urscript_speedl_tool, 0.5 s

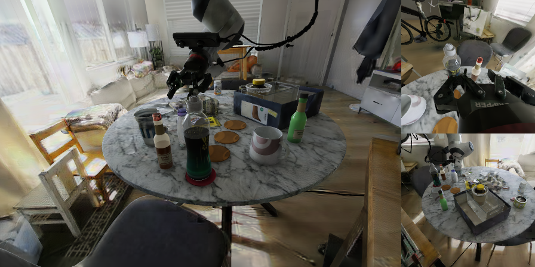R -71 150 513, -39 51 -77, -90 -4 43, 65. Camera 352, -3 47 88, 100 5 0

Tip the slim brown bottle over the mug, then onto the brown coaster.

speedl(in_tool([-0.014, 0.024, 0.030, -0.02, 0.01, 0.01]), a=5)
rq_move(69)
